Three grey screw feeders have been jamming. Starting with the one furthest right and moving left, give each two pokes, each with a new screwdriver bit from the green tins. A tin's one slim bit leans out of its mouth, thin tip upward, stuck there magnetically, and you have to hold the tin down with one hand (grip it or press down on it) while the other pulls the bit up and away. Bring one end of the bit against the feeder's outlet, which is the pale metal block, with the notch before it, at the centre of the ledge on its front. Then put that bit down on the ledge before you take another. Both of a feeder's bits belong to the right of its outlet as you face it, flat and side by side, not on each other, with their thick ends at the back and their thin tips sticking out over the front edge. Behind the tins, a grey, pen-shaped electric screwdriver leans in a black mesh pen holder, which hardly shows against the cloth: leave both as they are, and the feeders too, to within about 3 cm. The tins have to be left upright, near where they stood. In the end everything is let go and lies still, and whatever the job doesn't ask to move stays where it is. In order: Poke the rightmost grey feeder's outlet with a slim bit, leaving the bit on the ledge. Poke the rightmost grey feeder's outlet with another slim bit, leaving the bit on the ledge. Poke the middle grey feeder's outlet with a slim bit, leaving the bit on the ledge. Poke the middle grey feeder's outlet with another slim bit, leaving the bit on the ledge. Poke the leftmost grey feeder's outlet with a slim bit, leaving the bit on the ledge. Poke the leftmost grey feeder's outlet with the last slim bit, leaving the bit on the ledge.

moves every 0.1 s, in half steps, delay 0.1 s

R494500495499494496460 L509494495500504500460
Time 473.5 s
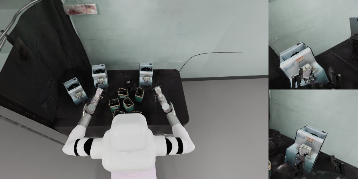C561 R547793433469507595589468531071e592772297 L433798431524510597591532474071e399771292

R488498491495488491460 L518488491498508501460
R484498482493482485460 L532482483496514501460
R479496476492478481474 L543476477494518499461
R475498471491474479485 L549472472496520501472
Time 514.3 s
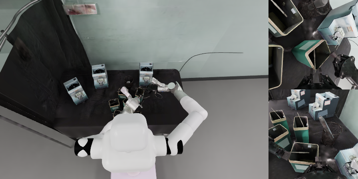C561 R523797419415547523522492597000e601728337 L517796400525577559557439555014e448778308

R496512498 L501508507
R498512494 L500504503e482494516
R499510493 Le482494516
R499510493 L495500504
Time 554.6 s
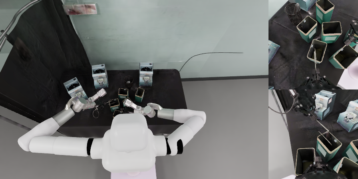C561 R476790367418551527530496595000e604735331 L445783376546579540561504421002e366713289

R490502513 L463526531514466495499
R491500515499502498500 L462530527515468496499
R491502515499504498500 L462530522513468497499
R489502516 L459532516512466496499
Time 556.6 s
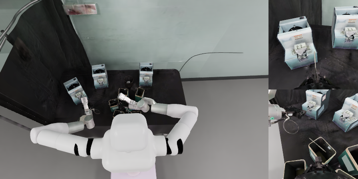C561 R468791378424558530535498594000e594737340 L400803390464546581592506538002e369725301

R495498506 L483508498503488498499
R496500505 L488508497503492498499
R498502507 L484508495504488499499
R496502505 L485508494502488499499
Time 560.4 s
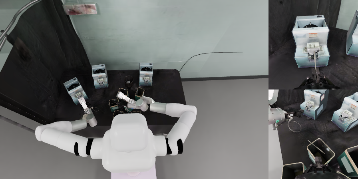C561 R467791379425559530536499593000e592737341 L392806391450543575583501555002e372731305

L514494525498504497499
L501500530495504496499
L497498532498504497499
L494498525
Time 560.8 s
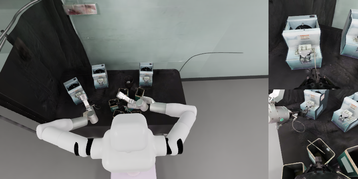C561 R467791379425559530536499593000e592737341 L397806396453547575585501552002e372731307

L491502517
L491502515
L494502512497502500499
L494500512e499504493
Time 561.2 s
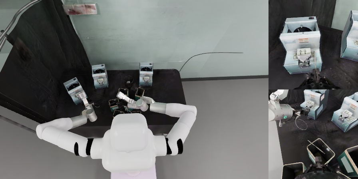C561 R467791379425559530536499593000e592737341 L395806400455547576586500551002e373730308

L490498513e499504493
L491504507
L496504501
hold
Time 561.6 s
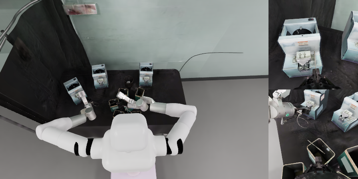C561 R467791379425559530536499593000e592737341 L393806402455547576586501551002e372731307

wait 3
L503508500
L504512502
L505514504
L504516502
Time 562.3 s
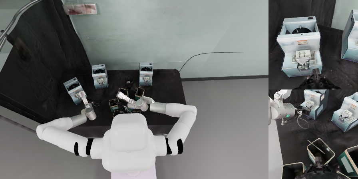C561 R467791379425559530536499593000e592737341 L394807403455548576586501551002e373731308

L502516499
L499510498498500501514
L500504500498500501513
L500502500498500501510
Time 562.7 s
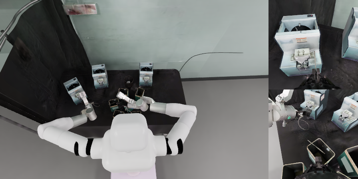C561 R467791379425559530536499593000e592737341 L394809403455548575586501551008e373732309

hold
hold
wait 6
L505492494
L509484485
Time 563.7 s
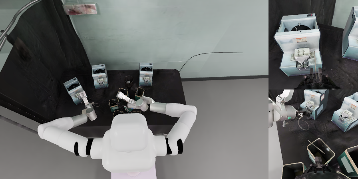C561 R467791379425559530536499593000e592737341 L394809402455548575586502551014e373732308

L518470478499504498500
L524464472497508500500
L528468481494520499500
L531480488487530500500
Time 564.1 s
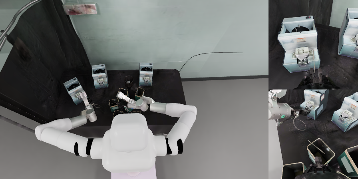C561 R467791379425559530536499593000e592737341 L398804398459550576589503546014e371729305

L532482493484532499500
L539480495486532498500
L542478498486532498500
L546476500486532498500
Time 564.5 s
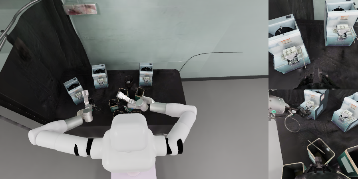C561 R467791379425559530536499593000e592737341 L406802396476558578596506526014e368724299

L548474500486532498500
L550476499485534497500
L552474498486534495500
L550474496488532497500
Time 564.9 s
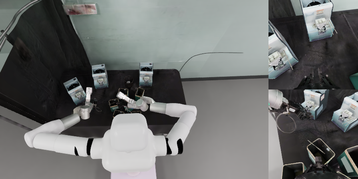C561 R467791379425559530536499593000e592737341 L418799395499570572600505497014e367719295

L551474494486532498500
L551474494486532498500
L549472495488532497500
L551474494485532497500
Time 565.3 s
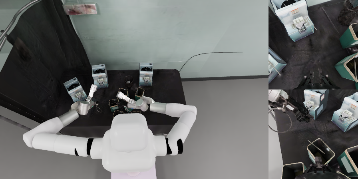C561 R467791379425559530536499593000e592737341 L429795392517578561596502472014e367718295

L551476491485532497500
L554476488485532497500
L549484482486530498500
L543490484489524499500e507510525
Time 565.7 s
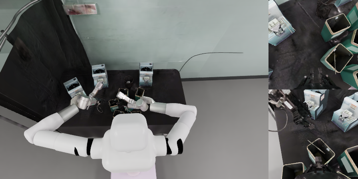C561 R467791379425559530536499593000e592737341 L439792388530584546588495452014e367717299

L536496485492518499500e506512521
L521500491496510498500
L515502491494510499500
L516502488494510499500
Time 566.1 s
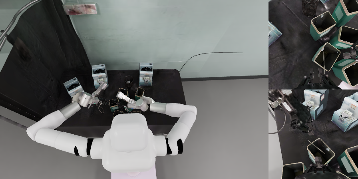C561 R467791379425559530536499593000e592737341 L446791384537586535580490441014e369718304

L518498491497508500500
L514500492496508501500
L514500492497508500500
L512500493497506500500
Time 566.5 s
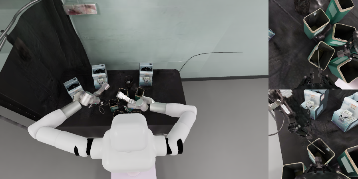C561 R467791379425559530536499593000e592737341 L449791382539587530576488436014e369719306

L513502490497506500500
L511502491497506500500
L505502496
hold
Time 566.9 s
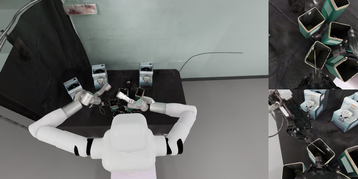C561 R467791379425559530536499593000e592737341 L451791380540588527574486434014e370719307

hold
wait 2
R495512504 L502508499
R492524506 L503514500
R494526505 L504518499
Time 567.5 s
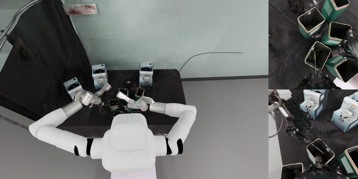C561 R467792380425559530537499593000e592737341 L452792380540588527573487433014e370719308

R494520502 L502514499
R496514501 L502514499
R497512500 L503514500
R498512501 L506516501
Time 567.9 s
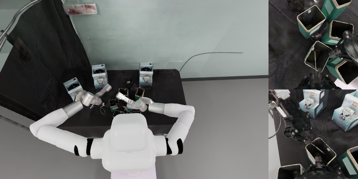C561 R466795381425559530537499593000e590739342 L452795380540588527573487433014e370720308

R497514500 L506516501
R497514500 L506516501
R499508498 L503510500
R503508498 L500504500
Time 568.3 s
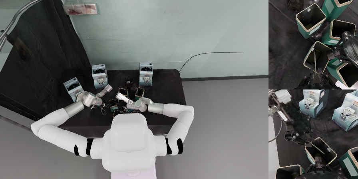C561 R465797381425558531537499593000e589740342 L453797381540588527573487433014e371720309

R503508498
R503508498
R503508498
R503508498
R503508498
R503508498
R503508498 L500500500498500501486
R503508498 L500500500498500501486
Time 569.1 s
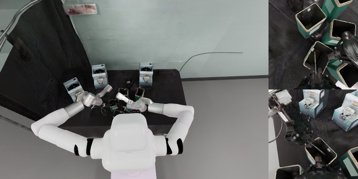C561 R465797381424558531537499593000e589740342 L453798381540588526573487433010e371721309

R503508498 L500500500500500500494
R503506498
R503506498
R503506498
R503506498 L499494498
R503506498 L496490495
R503506498 L491480492
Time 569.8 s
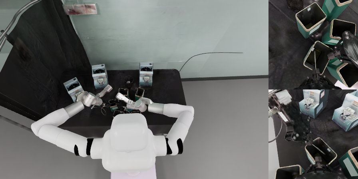C561 R465797381424558530536499593000e589740342 L453798380540588526573487434002e371720309

R503506498 L486472488
R503506498 L483462485
R503506498 L483460485
R503506498 L484466489
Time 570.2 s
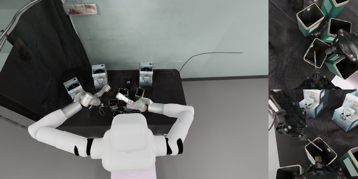C561 R465797381424558530536499593000e590740342 L450792378540588526573486434002e369718305

R511480494 L482458486
R518452491 L477446480
R513456500 L484462489
R502474506 L493486498
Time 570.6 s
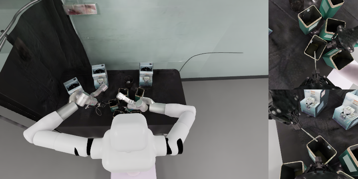C561 R467794379425559530536499593000e592738341 L446784375540588526573486434002e367716299

R500492503 L500500497
R498492501
R498492501
R500494503
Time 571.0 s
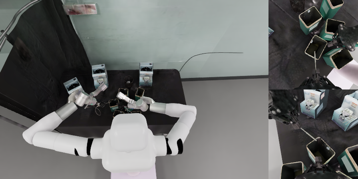C561 R467792379425559530536499593000e592737341 L446783375540588526574487434002e367715298

R500496503
hold
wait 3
R500498500500500500530 L492500506504494499499
R502498499500500500530 L485500514507488499499
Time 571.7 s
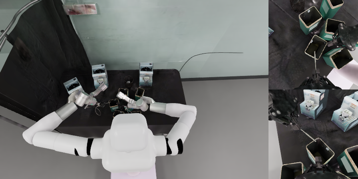C561 R467792380425559530536499593003e592737341 L446783375540588527574487434002e367715298

R503496500502500499523 L470502521513482500499
R504496499502500499506 L461502525516478501499
R504494499 L453510524517472502499
R504494499 L452516527518470501499
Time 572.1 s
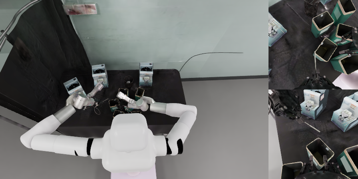C561 R468791380425559530536498593028e593737341 L440783379536585539581493442002e366715293

R504494499 L453522521517470502499
R506494498 L453526521515468503499
R507494499 L456530519514468502499
R504494499 L457530516514468502499
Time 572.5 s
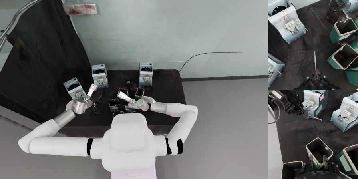C561 R469790380425559531536498593028e594736341 L430786386523578558592501462002e366715288

R504494499 L457530513514468502499
R506494498 L460528511514470502499
R506494498 L461526508514470502499
R505496496 L458526505515468503499
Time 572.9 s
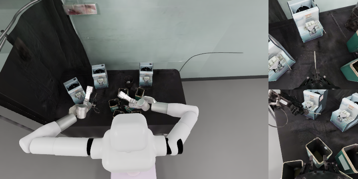C561 R470788379425559531537498593028e595735340 L420791391504570572599506488002e366716288

R503496498 L459526499514468505499
R504494499 L461526495512470503499
R504494499 L461526492514470502499
R506494498 L460528491516468501499
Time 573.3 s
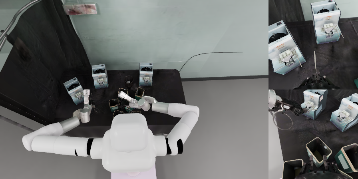C561 R470788379425559531536498593028e595735340 L412794392487562578599509510002e366719291

R505494496 L460532488514470499499
R504494499 L460532488514470499499
R504496499 L460532488513472500499
R503496498 L470530491510476500499
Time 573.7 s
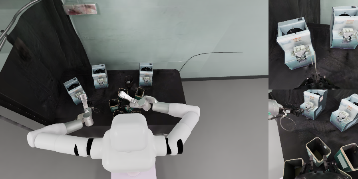C561 R472786379425559531536498593028e596734339 L401799390466551579593505536002e368724296

R503496498 L474524492510480500499
L488514497506490501499
L489514496503492500499
L486512495504490499499
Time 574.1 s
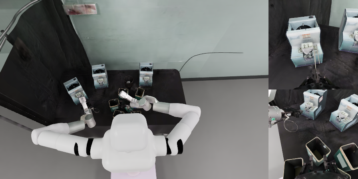C561 R472786379425559531537498593028e597734339 L397803389457546578588503547002e369728300

R502498499 L486514495504492499499e503518498
L486512495503492500499e505518496
L485512494503490500499
R502500499 L489510496504492499499
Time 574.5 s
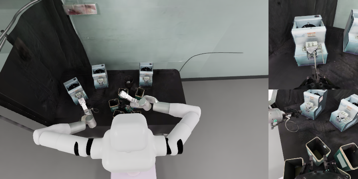C561 R472786379425559531536498593028e597733339 L394805388452544576585502552002e370731300

L490508497504494499499
L493506498
L497502500
hold
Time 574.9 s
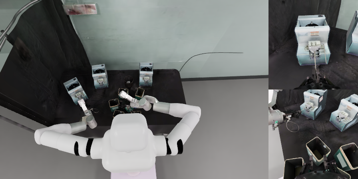C561 R472785379425559531536498593028e597733339 L393806388450543576583500555002e371732301

hold
L494500505498498501499
L490502510
L493498511
L494498512
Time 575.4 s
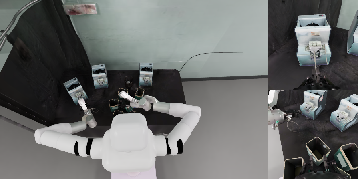C561 R472785379425559531536498593028e597733339 L392807389449543575583501556002e371732301

L493500513
L493498511
L495498506
L496498508
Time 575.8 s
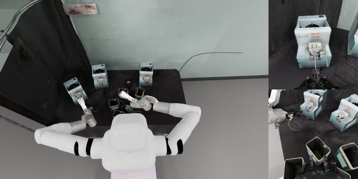C561 R472785379425559531536498593028e597733339 L391807390449543575583501556002e371732302

L495498509
L495498509
L495498506
L495498506
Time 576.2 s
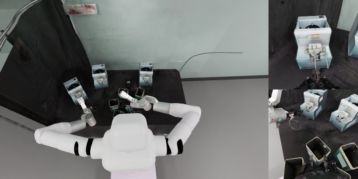C561 R472785379425559531536498593028e597733339 L390807391449543575583501556002e371732302

L495498506e502508496
L500500500
hold
hold
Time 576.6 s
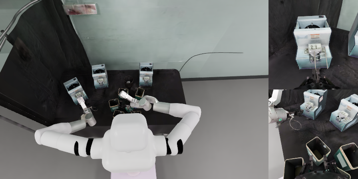C561 R472785379425559531536498593028e597733339 L390807392450543575583501556002e371733301

hold
L508498497
L515498491
L540496509498500497499
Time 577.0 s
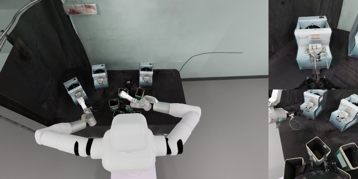C561 R472785379425559531536498593028e597733339 L390806391449543575583501556002e371733301

L552494525495498496499
L549488530
L524492534498498497499
L507500535495496496499
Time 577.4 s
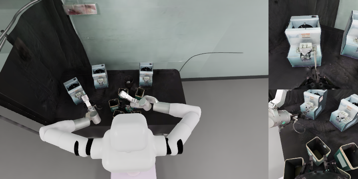C561 R472785379425559531536498593028e597733339 L399806395449546573582501557002e374737307

L504494538
L504496525
L496500518500498500499
L492502516
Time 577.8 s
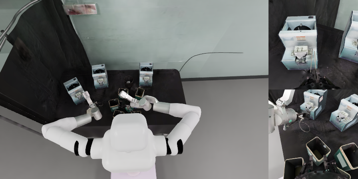C561 R472785379425559531536498593028e597733339 L400806400448547571581501558002e376738310

L491500515
L491500515
L491500515499500498499
L491500515e502506496
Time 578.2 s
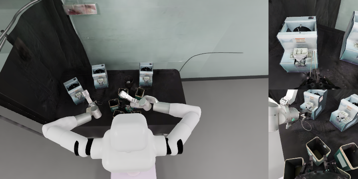C561 R472785379425559531536498593028e597733339 L398806403448548571581501559002e376738311

L493500511e502508496
L494502502
hold
hold
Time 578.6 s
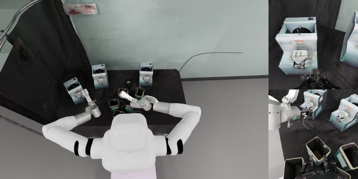C561 R472785379425559531536498593028e597733339 L397806405448548571581501559002e377739310

hold
L498506501
L498512501500498500499
L500516500
L503516500
L500516500
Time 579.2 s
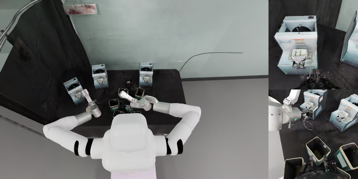C561 R472785379425559531536498593028e597733339 L397808405448548570580501560002e377740311

L500512500500500500514
L499506498500500500508
hold
hold
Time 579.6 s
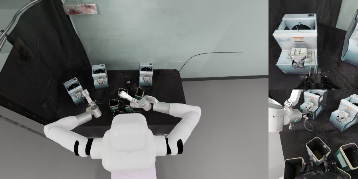C561 R472785379425559531536498593028e597733339 L397810405448548570580501560010e378740311

hold
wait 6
L505492494
L510484487
L520470480
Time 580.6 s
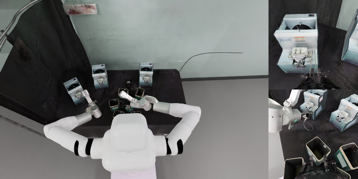C561 R472785379425559531536498593028e597733339 L397809404447548570580501560009e377740311

L524460476502504499500
L523466487506512498522
L514476499509518498522
L514462476501500502514
